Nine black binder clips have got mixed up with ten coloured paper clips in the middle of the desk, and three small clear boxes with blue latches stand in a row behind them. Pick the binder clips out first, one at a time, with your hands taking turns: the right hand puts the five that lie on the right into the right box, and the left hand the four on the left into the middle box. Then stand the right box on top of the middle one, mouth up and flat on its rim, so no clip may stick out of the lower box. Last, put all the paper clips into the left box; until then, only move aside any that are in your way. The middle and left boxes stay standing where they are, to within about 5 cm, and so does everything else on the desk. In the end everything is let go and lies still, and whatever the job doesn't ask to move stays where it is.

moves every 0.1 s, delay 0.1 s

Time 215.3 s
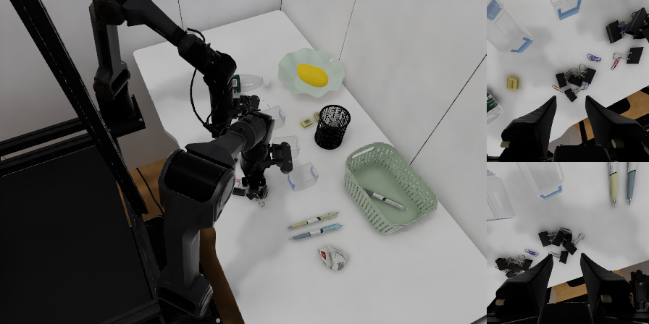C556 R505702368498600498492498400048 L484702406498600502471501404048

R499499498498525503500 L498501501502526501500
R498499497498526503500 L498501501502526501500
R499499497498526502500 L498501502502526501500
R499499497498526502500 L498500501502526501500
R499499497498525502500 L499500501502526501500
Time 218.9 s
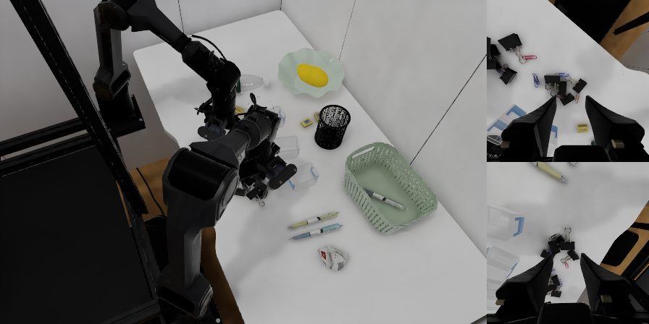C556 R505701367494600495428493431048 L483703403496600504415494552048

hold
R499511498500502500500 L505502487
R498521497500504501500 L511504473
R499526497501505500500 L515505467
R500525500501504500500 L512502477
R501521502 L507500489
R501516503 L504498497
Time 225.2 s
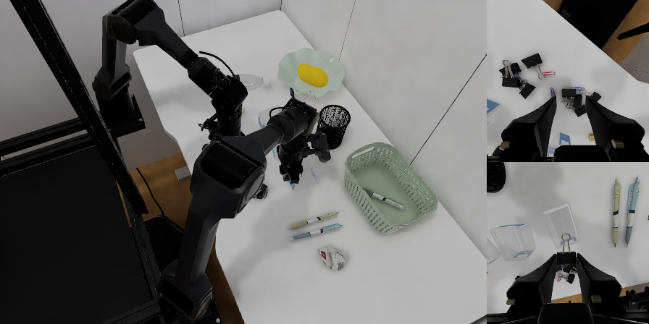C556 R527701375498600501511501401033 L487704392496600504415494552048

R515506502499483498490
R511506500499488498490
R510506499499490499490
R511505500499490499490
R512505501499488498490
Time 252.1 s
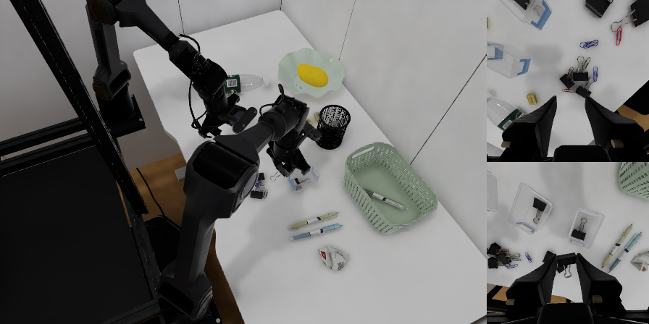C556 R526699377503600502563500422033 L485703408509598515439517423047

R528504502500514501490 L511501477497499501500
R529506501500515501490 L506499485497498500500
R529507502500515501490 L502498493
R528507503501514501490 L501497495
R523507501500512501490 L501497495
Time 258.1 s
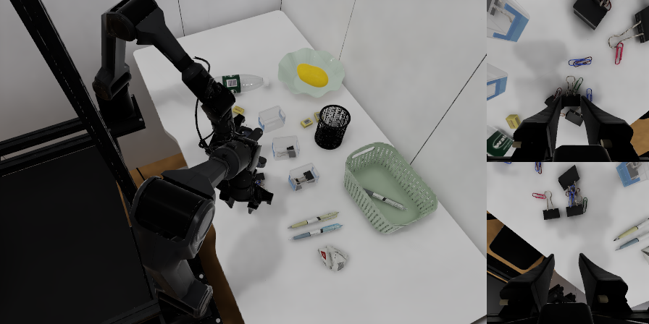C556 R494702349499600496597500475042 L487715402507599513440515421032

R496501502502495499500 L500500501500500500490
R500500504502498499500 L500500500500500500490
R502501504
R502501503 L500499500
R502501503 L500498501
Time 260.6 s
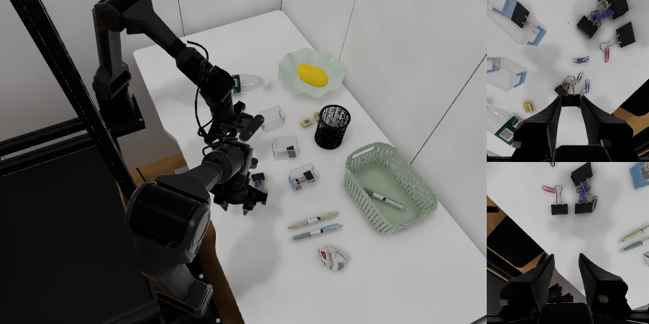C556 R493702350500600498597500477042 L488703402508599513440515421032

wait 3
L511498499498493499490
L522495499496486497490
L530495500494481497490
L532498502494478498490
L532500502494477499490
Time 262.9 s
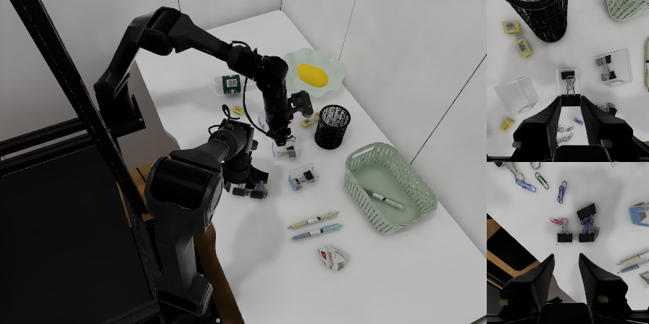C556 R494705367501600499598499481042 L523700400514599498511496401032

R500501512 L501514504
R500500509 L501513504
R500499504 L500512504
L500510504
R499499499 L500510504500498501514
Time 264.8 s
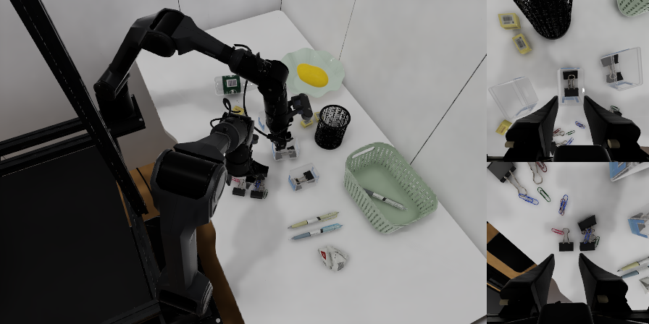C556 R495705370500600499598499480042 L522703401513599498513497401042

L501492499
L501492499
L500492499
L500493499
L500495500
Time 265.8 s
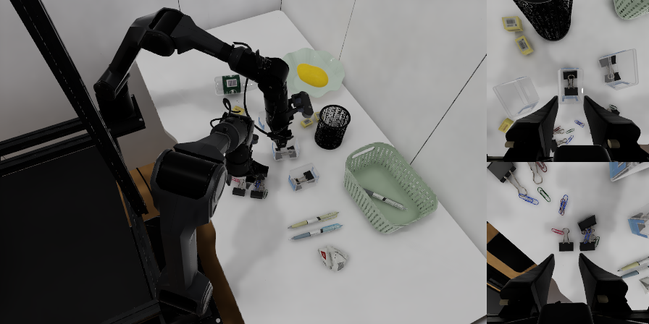C556 R495706370500600499598499480042 L523701401513599498513496401042

hold
R500514500
R499527500500501501500
R499531499
R499530499
R499522499
R499517500
R499512499 L488500504502508501500
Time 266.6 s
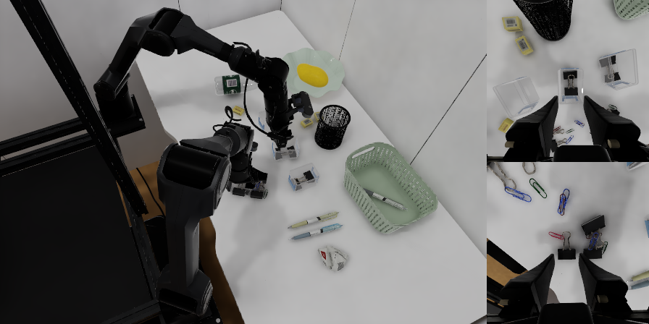C556 R494714370500600499598500480042 L522701401513599498513496401042

R499510498 L477500508503516501500
R500508498 L470501511504523502500
R500507498 L469502512505525501500
R499507498 L470502512505525501500
R499506498 L469503513504525501500
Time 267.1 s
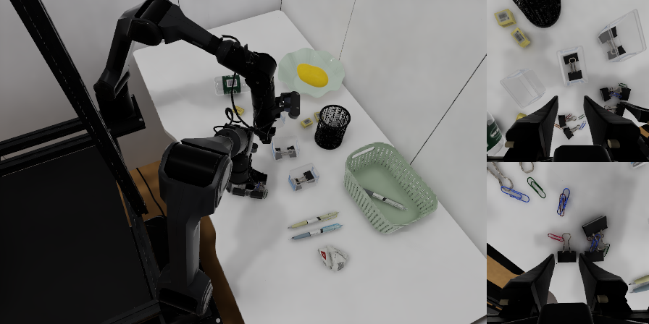C556 R494715370500600499598500480042 L510700404509600499483501401042

R499505498499501500479 L469503514504526501500
R500503499499501500479 L470504515504526502500
R500501499500500500490 L470505515504526502500
R500501499500500500490 L469505515504526502500
R500501499500500500490 L469506515504525502500
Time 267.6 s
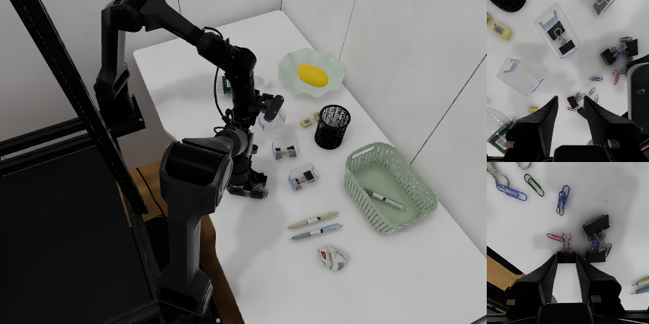C556 R494716369500600498598500479032 L496700409505600500449503414042

L469506515503525502500
R500500499 L469507516503526502500
R500499500 L469507516503526502500
R499492500 L468507516503526502500
R500486499 L470508515502524502500
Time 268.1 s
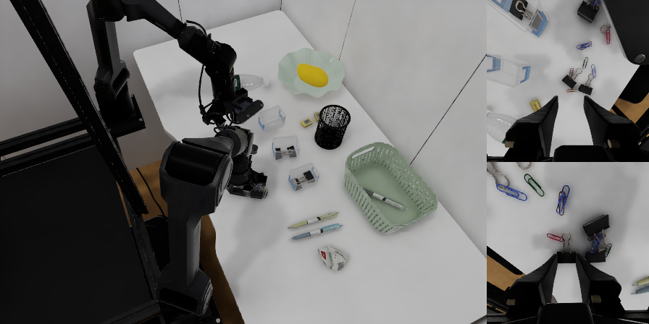C556 R494716369500600498598500479032 L482700414502600501423502437042

R500486499 L479507511502518501500
R500480500 L485506509502513501500
R500476501 L489505508501510500500
R501474503 L490505508501509501500
R501476503 L491505507501508501500
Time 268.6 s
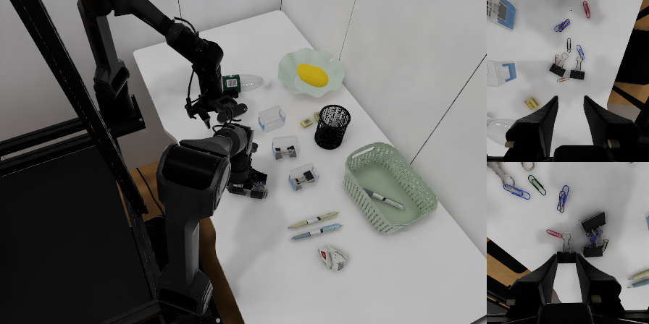C556 R494711369500600498598500479032 L476701416501600501413501451042

R501479502 L492505507501506501500
R500481502 L493505506501505501500
R500482502 L493504506501505500500
R501482503 L494504505501505500500
R501482503 L494504506501505501500
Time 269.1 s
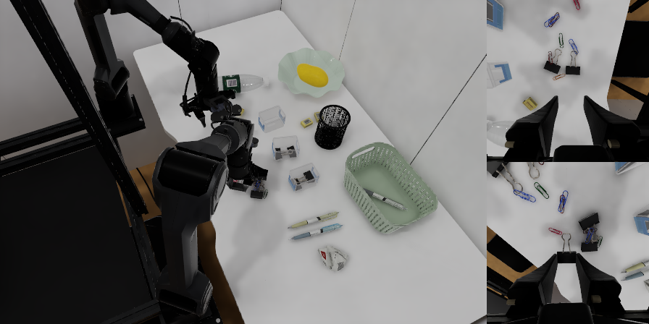C556 R494707369500600497598500479032 L474701417501600501410501456042

R501484502 L495505505501504501500
R500487502 L496504505501503501500
R500489502 L497504504
R500490502 L498504504
R501490502 L498504504
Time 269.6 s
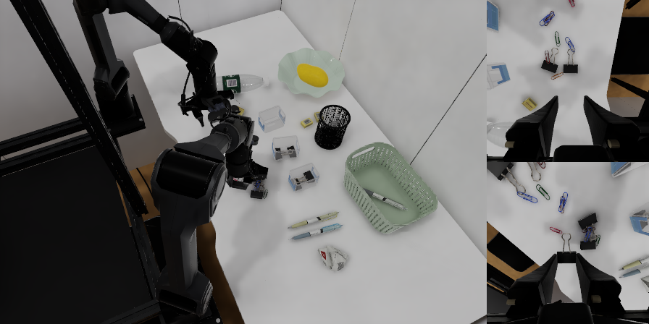C556 R494706369500600497598500479032 L474701417500600501409501458042

R501490503 L498504504
R500492502 L498503503
R500496501 L499502502
L500502501
hold
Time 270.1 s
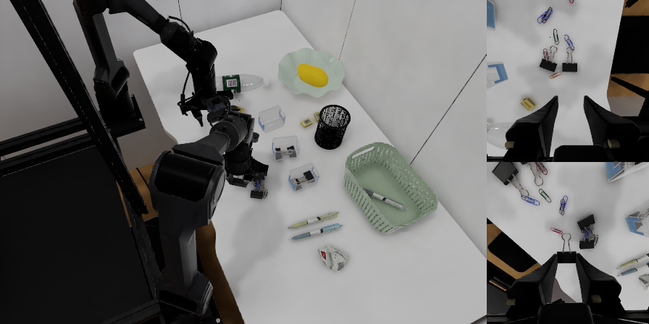C556 R494703369500600498598500479032 L473702418500600501409500459042

hold
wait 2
R511498502500507500490
R521495503500515500490
R529495504500520500490
R532497503500523500490
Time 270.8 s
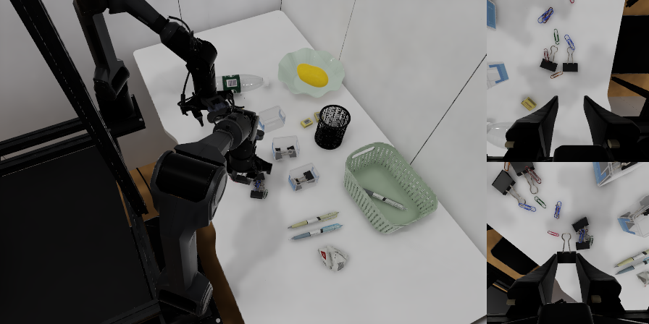C556 R501700371501600501594500465032 L473702418500600501409501459042

R531500502499523500490
R531500502499523500490
R532501502499523501490
R532502502499523501490
R530503502499522501490 L505502487500500500486
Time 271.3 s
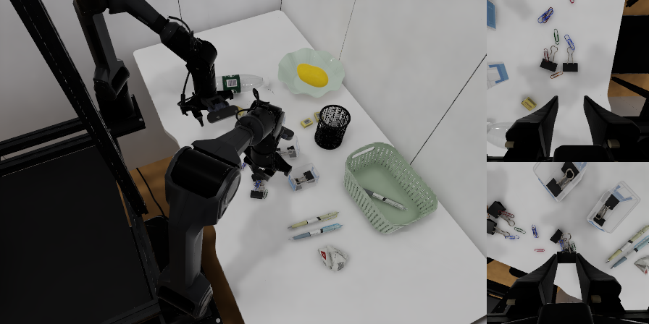C556 R513699373501600502579500439032 L473702418500600501409501459042

R527504501499520501490 L511504473500500500486
R521504500499516501490 L514503469500500499493
R521505501499516501490 L517502465
R522505501499517501490 L519502462
R520506501499515501490 L517502466
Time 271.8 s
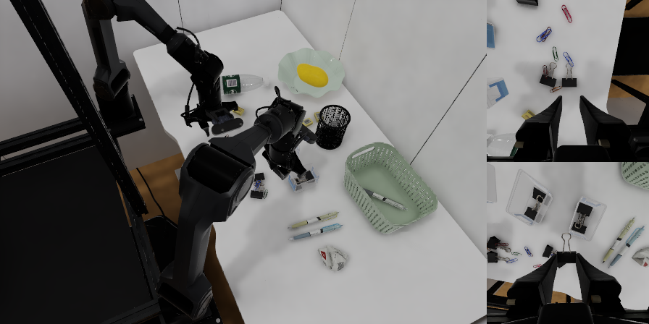C556 R523698375501600502562501422032 L478705407500600502408501460029

R523506501499517501490 L510500478
R525506501500519501490 L504498490
R520506500500515501490 L502497496
R515506500499512501490 L502497497
R512506500499510501490 L501497497
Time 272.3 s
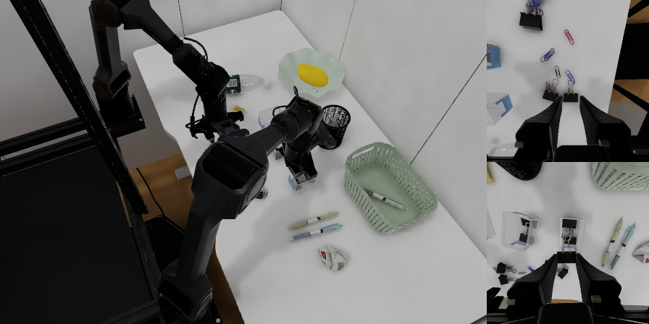C556 R532699376502600503543502410032 L480706402501600502409501460029

R508511500499507501490 L500498498
R505515499499504501490
R502514498
R501513498
R501514499
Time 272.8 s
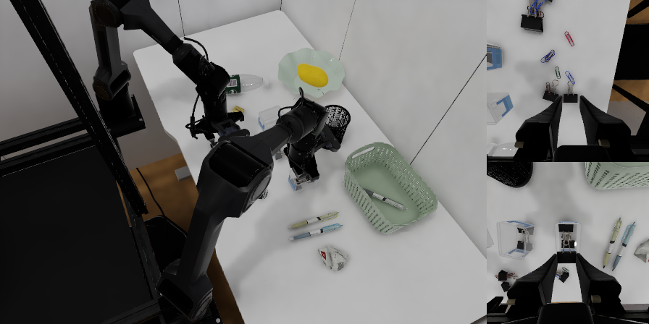C556 R533701376501600502539501408032 L480705401501600502409501459029

R501513499
R501511499
R501509498499501501514
R501508499499501501510
R501508499499501500505
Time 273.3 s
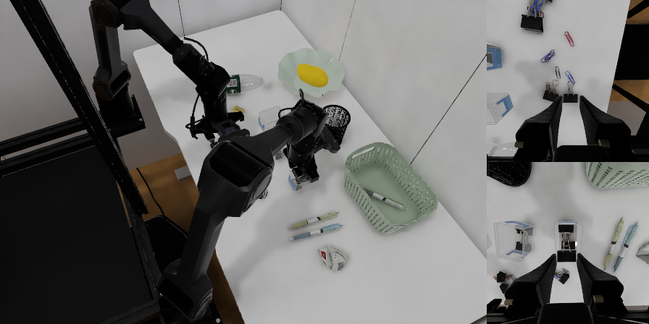C556 R533702376501600502539501408042 L480705401501600502409501459029

R501508499
R501506499
R501504499
R500502499
hold
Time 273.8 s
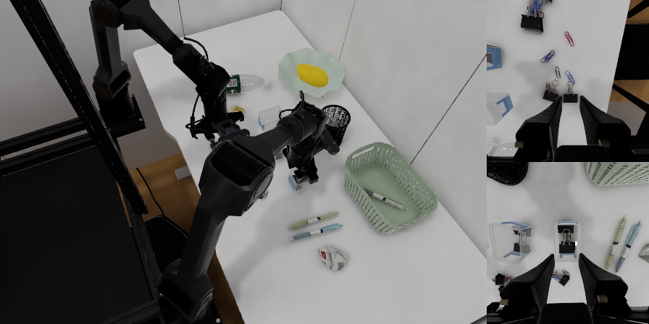C556 R533704376501600501538501408042 L480705401501600502409501459029

R500498499
R500494499
R501492499
R500489499
R501490500
R501490500
R501491500
R501491500
R501491500
R501492500
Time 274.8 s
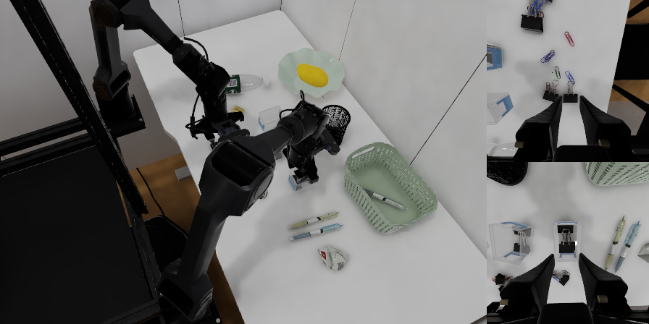C556 R533703376500600501538501408042 L480705401501600502409501459029

R501493500
R500495500
R500498500
hold
hold
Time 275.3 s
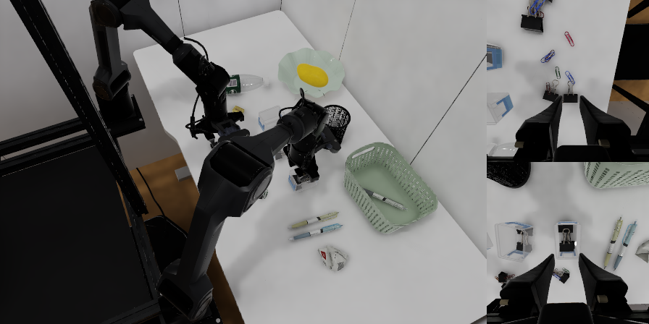C556 R533701376501600501538501408042 L480705401501600502409501459029

hold
R492500494500492500506 L497502508500501500512
R484499488499484500506 L493505516500501500512
R478500484499477500500 L492506517500501500506
R476502484499475500500 L495505515
R475503486499474499500 L498510508
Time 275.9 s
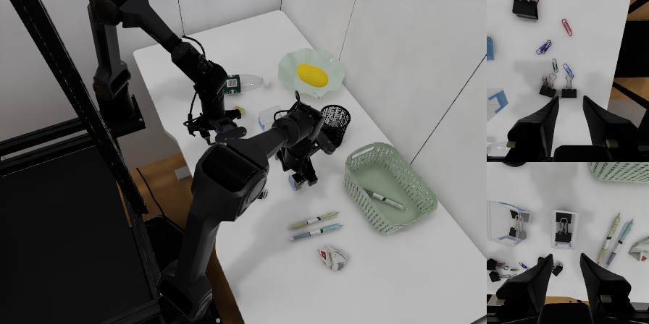C556 R528700370499600500554500416047 L478707406499600503409500459040

R475503486500474499500 L500516504
R476504486500474499500 L500521503
R476505485500474499500 L500524503
R476506485500474500500 L499521503
R476506485500474500500 L499517502
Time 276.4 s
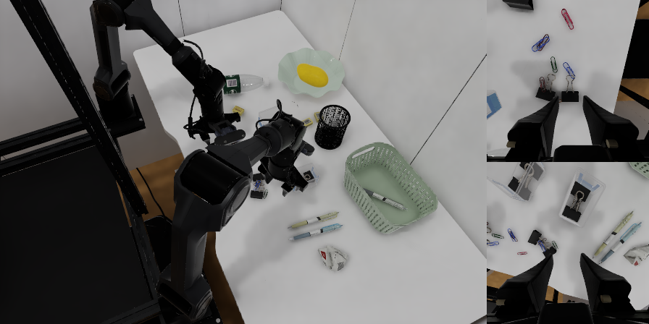C556 R517700363499600499580500440047 L478713406501600502408501460040

R476507485500474499500 L499511503
R475508485500474499500 L499508503
R475508485500474500500 L498506503
R476508485500474500500 L498506503
R484507490500482500500 L498505503
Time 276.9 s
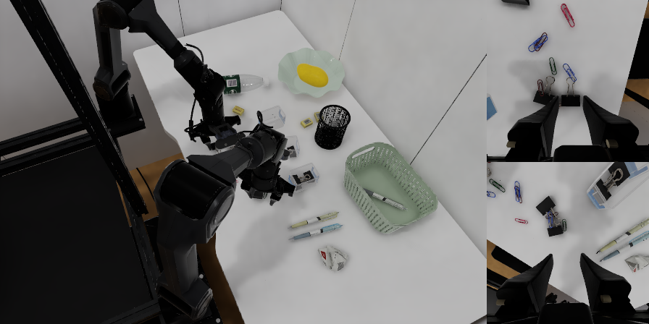C556 R507702356499600498596500471047 L478715406501600502408502460040

R491505496500490500500 L498505503
R497503500501495499500 L498504503500500501482
R498503501 L499502502500500501482
R498503501 L499501500500500500490
R498503501 L499501501500500500490
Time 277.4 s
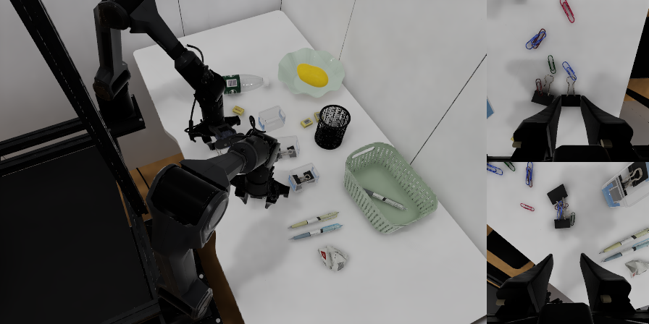C556 R505702355499600498598500478047 L478716406501600502408501460032

R499502501 L499501501500500500490
hold
hold
hold
hold
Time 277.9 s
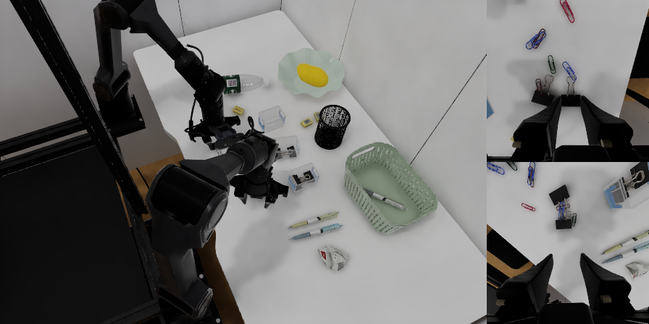C556 R505703355500600499598500480047 L478716406501600502408501460032

L499500500
L499499500
L499492500
L499485500
L499479500
L500475500
L503475499
L504477498
L504479498
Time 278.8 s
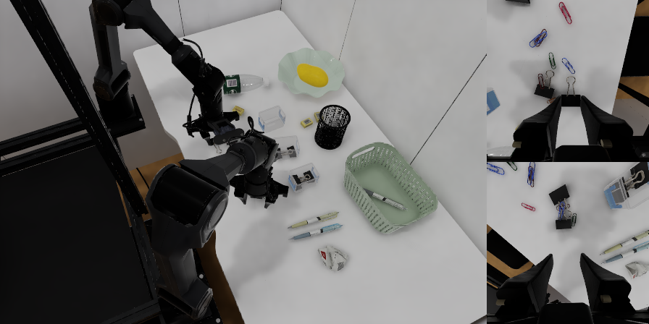C556 R505703355500600499598500480047 L477710407500600503408501461032

L503481497
L503482497
L503482497
L503482497
L503485497
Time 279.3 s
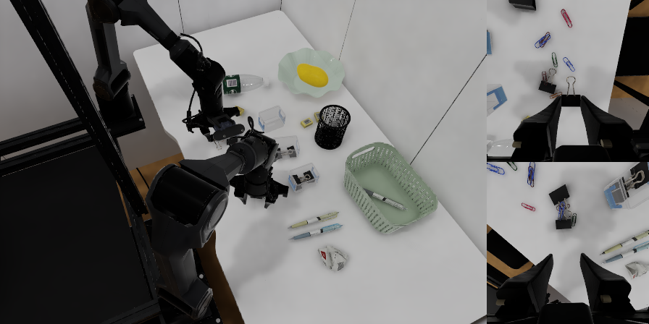C556 R505703355500600499598500480047 L477706408500600503408501461032

L503488497
L503490497
L503490497
L503492497
L502495498
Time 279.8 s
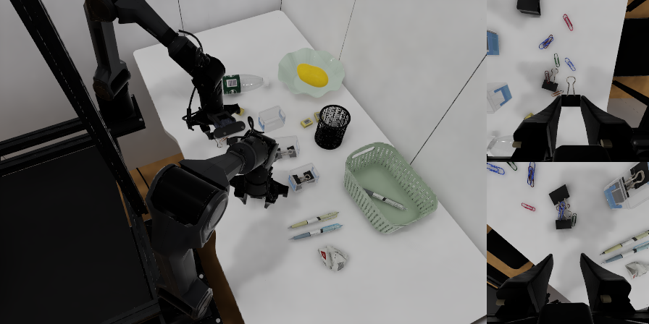C556 R505703355500600499598500480047 L478704407501600503408502460032

L500498499
hold
hold
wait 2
L509498498500492500490
L519496497499484499490
